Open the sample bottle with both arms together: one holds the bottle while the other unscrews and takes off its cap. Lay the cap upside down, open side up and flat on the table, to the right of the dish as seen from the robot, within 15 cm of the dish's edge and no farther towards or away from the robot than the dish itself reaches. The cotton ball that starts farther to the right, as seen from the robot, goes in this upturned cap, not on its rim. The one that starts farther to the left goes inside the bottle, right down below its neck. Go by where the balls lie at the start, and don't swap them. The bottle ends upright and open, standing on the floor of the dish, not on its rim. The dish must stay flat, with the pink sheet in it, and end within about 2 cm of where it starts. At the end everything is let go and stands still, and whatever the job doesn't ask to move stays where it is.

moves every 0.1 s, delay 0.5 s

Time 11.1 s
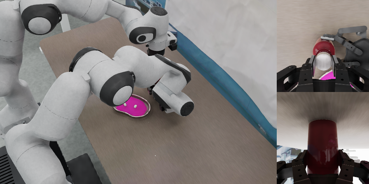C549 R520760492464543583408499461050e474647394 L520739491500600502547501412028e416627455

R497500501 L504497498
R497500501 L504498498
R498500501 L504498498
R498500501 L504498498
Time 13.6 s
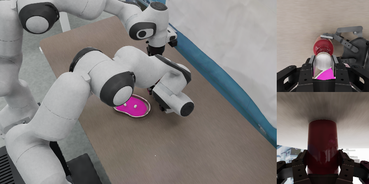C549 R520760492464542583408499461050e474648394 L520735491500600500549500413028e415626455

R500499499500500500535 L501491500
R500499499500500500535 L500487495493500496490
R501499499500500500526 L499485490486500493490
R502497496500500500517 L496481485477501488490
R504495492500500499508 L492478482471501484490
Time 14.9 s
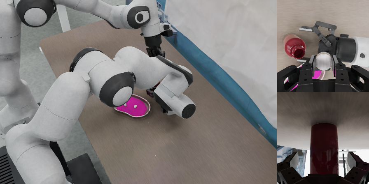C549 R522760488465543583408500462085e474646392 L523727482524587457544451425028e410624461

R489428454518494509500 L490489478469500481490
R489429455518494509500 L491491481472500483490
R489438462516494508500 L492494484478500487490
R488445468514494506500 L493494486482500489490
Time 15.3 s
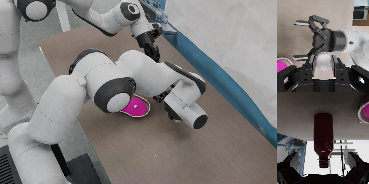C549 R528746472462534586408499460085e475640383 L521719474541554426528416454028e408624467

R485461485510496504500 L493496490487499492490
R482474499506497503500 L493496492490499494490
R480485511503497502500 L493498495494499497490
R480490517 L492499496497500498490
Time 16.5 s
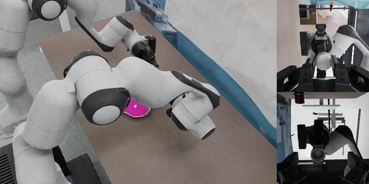C549 R520714460449499586414499449085e474633371 L520712465549501413500400499028e413631476

R498496504 L495501499
R498496504 L497500499
R498496503 L497499498
R499496502 L497499498
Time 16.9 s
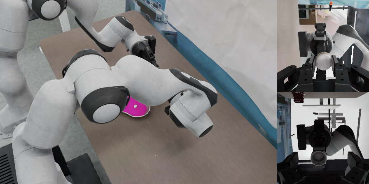C549 R519714462449499586414499449085e473632372 L520712465549500413500400500028e413631477

R499496501 L497499499
R500496501 L497499499
R500495501 L498499499
R500495501 L498499499
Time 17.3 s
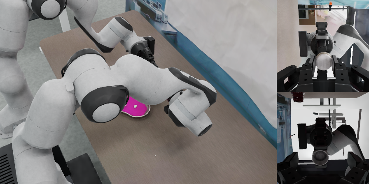C549 R519714463449499586414499449085e473632372 L519713465549499413500400501028e413631477

R500495501 L498499499
R500496501 L498499499
R500496501 L498499499
R499496500 L498499499
R499496500 L498499499
R499497500 L498499499
R499497501 L498500500
R500497501
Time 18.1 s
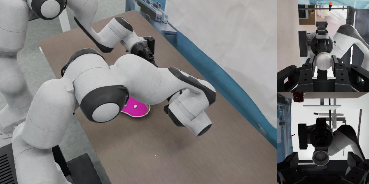C549 R519714464450499586414500450085e472632372 L519713465549499413499400501028e413631477

R500497500
R500498500
hold
hold
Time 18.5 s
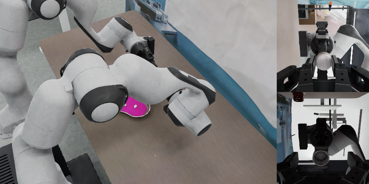C549 R518714464450499587413500450085e472631372 L519713464549499413499400501028e412631477

hold
hold
hold
hold
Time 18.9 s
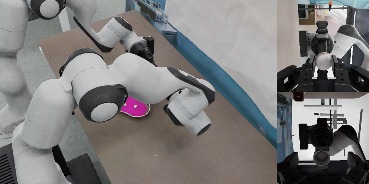C549 R518713464450500587413500450085e472631372 L518712464549499413500400500028e412630477

hold
hold
hold
R501500500500500501460
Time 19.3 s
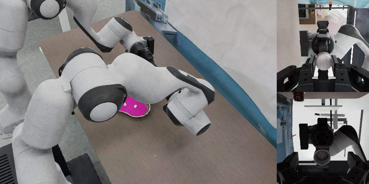C549 R518713464451500587413500451085e471631371 L518713464549500413500400500028e412630477

R501500500500500500460
R500500500500500500460
R500500500500500500460
R500500500500500500460
R500500500500500500460
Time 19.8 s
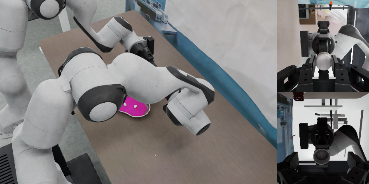C549 R518713464451500587413500451083e471630371 L518713464549500413500400500028e412630477

R500500500500500500460
R500500500500499500468
R499499500500499501472
R499499500500499501472
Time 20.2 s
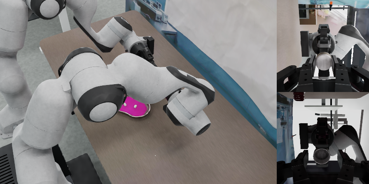C549 R518713464451500587413500451047e471630371 L518713464549500413500400500028e412630477

R499499500500499501472
hold
hold
hold
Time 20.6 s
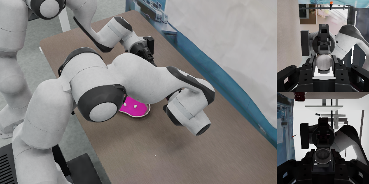C549 R519713464452500587413500452028e471630371 L518713464549500413500400500028e412630477

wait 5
L501499500500499500519
L501499500500499500519
L501499500500499500519
R500501499 L500499500500500500513
R505502494 L498499504
R508502489 L495500508
R509508481495500496490 L488500514502503501500
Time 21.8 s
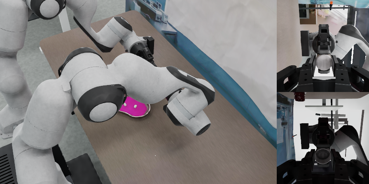C549 R518713464451500587413499451028e471630371 L518713464549500413500400500031e412630477

R510514475490500493490 L480500518505506503500
R508524470481500487490 L470502516512514505500
R506532467473501483490 L462501513517520507500
R499538468465501478490 L462506505523526509500
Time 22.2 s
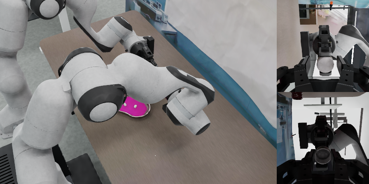C549 R518712464451499587413498451028e471630371 L518713465549500413500400499047e412630477

R492541469461501476490 L464511499526530509500
R487543470458501474490 L469522494529532508500
R485543470458501474490 L474530493531533506500
R485543468458501473490 L478538494532533502500
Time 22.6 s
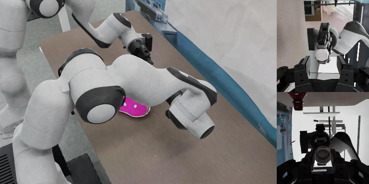C549 R520717457450511586414498450028e470629370 L513714468543509410502400491047e411630477

R486544466459501473490 L480542497533533499500
R488542465461501474490 L480544499533533495500
R489540466463500476490 L479543500532533493500
R491535470467500478490 L478541500531533490500
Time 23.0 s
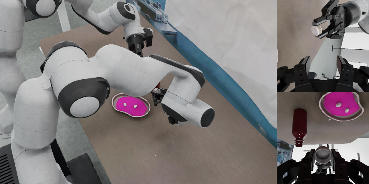C549 R520731448456554572414497450028e460623369 L502718468514537408501407463047e409628474

R494531474471500480490 L474541499530533489500
R497524478477500483490 L471540499529533486500
R499520482482500486490 L469539498527533483500
R502514487488500489490 L468537498524532481500
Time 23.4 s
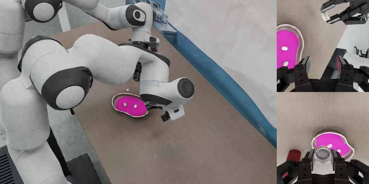C549 R516745440474588540413497451028e450618370 L497730466487566426483425436047e412627468

R504511491492500492490 L466534498522531480500
R505508495496500494490 L467530499519528482500
R506506497498500496490 L469526499517526484500
R506505499500499497490 L473520499513521488500
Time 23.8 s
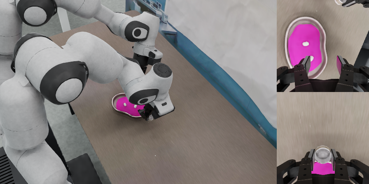C549 R512754432491599509413497451028e446617372 L494743466478588458452453426047e411624461

R506505500500499497490 L476516500511518490500
R506505500500499497490 L481511500508513493500
R505505500500499497490 L484508501506510495500
R505505501500499497490 L488504501504506498500
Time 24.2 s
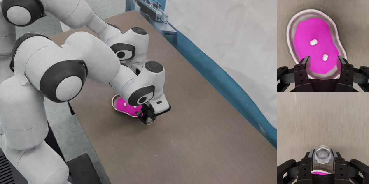C549 R512756430497600500412497452028e445617373 L489755465489598485424482437047e405620455

R505505501500498497490 L490502502502504500500
R505505501500498497490 L491501502501503501500
R505505501500499497490 L492500502
R505505501501499497490 L492501502
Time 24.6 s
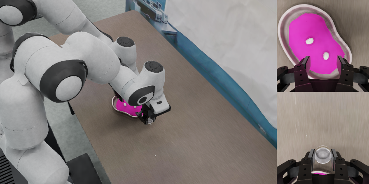C549 R512757429497600500412497452028e445617373 L485760464499600497414498449047e402618453

R505504501501499497490 L492501502
R505504500501499497490 L491502502
R505505500 L491502502
R505505500 L491502502
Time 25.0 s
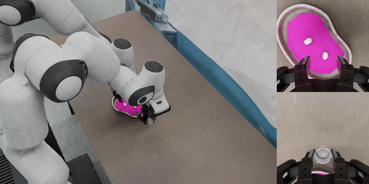C549 R512757429497600499412497452028e445617374 L484760464501600499412500452047e401618452

R504504500 L492502502
R504504501 L492501502
R504504501 L493501503
R504504501 L494501503
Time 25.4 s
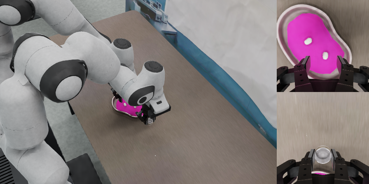C549 R512757429497600500412498452028e446617374 L484760464501600499412500452047e401618452

R504504501 L494501503
R504504501 L494501503
R503504500 L494501503
R502504500 L494501503
R502502499 L495500502
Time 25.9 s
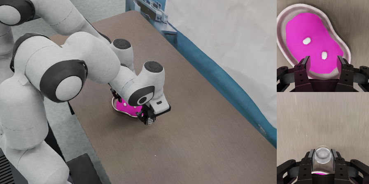C549 R512757429498600500412498452028e446617374 L484760464500600499412500452047e401618452

R502501499 L497500501
R502500499
hold
hold
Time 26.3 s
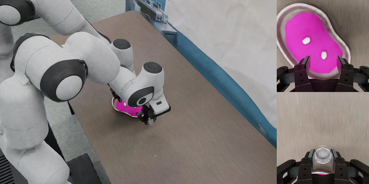C549 R513757430499600500412500452028e446618374 L483760464500600499412500453047e401618452

hold
hold
hold
R500505500 L500505501500501500485
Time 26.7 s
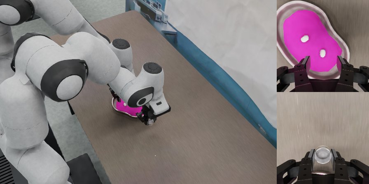C549 R513758429500600500412500452028e446618374 L482760465500600500412500453047e400617452

R500510500 L500510501500502500485
R500519500 L500518502500504500488
R499526500 L502524502500505500500
R499528501 L503527502500504500500
R498527502 L504526502
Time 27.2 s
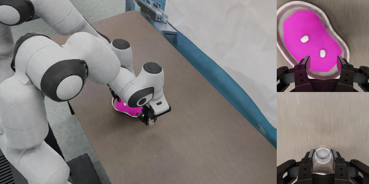C549 R513758429500600500412500452028e446618375 L482760465500600500412500453045e400617452

R498523504 L505523502
R499518505 L505519503
R499513505 L506515503
R500510505 L507513503
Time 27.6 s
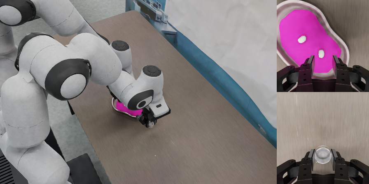C549 R513762429501600500412501452028e448619377 L481763465500600500410500457032e402618452

R501507506 L507511502
R501505506 L507510502
R501504506 L507509502
R502504506 L507508502
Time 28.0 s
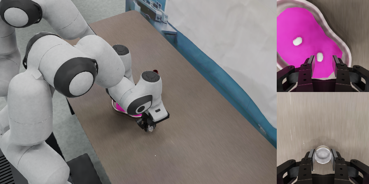C549 R513769428501600499413500451028e451622381 L481768465499600500409499458032e405620453

R502503506 L507507502
R502502506 L507507502
R502501506 L507506502
R502501506 L506505502
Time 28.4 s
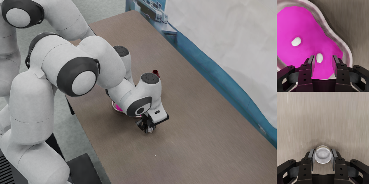C549 R513771428501600499413500451028e452623382 L480770465499600500409499458032e407621453

R503501505 L504503502
R502501503 L503501502
R502501502 L502500501
R501501502 L502499501
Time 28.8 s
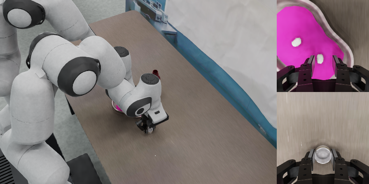C549 R512772428501600499413500451028e452623382 L481771465500600500409500458032e408621453

R501501502
hold
hold
hold
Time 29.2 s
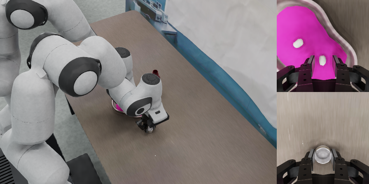C549 R513772429501600500413500451028e453624383 L482772465500600500409500458032e409622454

hold
hold
hold
hold
hold
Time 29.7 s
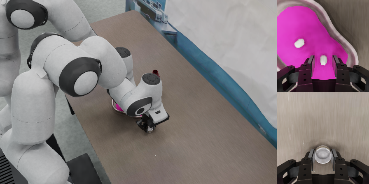C549 R513772429500600500413501452028e453624383 L482771465500600500409500458032e409622454

hold
hold
hold
hold
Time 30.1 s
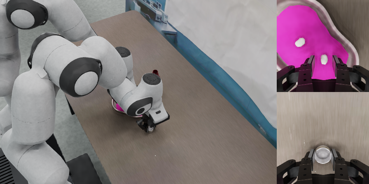C549 R513772430500600501412501452028e453624383 L482771466500600500409500458032e409622454

R499501499499500501514 L499500500500500500468
R499501499499500501512 L499500500500500500468
R499501499499500501512 L499500500500500500471
R500500499500500500505 L499500500500500500480
R500497500 L499500500500500500490
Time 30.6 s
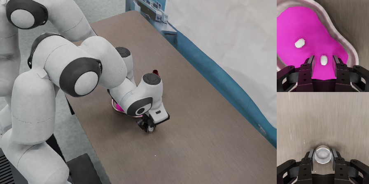C549 R513772430500600501412500452028e453624383 L482771465500600500409500458032e409622454

R500496500
R500496500
R500496500
R500496500
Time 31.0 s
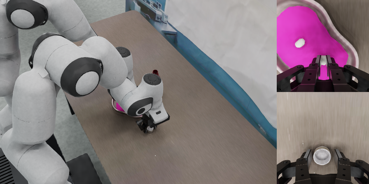C549 R513773429499600500413499452040e453624383 L482771465500600500409500458007e409622454

R500496500
R500496500
R500496500
R500496500 L499495500
R500496500 L499491500
R500491500 L503478502
R500486500 L507466505
R498476502500502500500 L516449511
R495468503499504500500 L524438517
R488468513499514501500 L533433523
R482470523498524500500 L539432527
R475481536498534500500 L542435529
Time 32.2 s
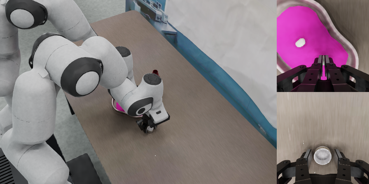C549 R513772430500600500413500452040e453624383 L483770466500600500409500458004e408621454

R471492545497541500500 L543438530
R471500548497545500500 L544448530
R473504549497546501500 L545456529
R478507546497544500500 L544469527
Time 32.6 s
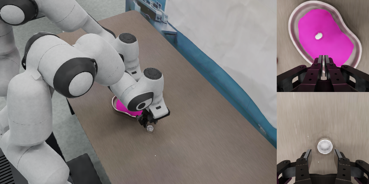C549 R513765433499600502409500458040e450621380 L490754471500600500409500458004e402618454

R482510543497542501500 L544480525
R488514534497535500500 L540492521
R492517525496527500500 L536499519
R498521514496518500500 L529502513
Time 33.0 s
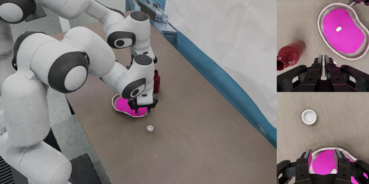C549 R503760447499600503400500495040e445620382 L502736480501600500409501458004e400618455

R502524507497512500500 L522501509
R504523502497507500500 L515499504
R505521501498505499500 L510497501
R505518502498504499500 L506496500
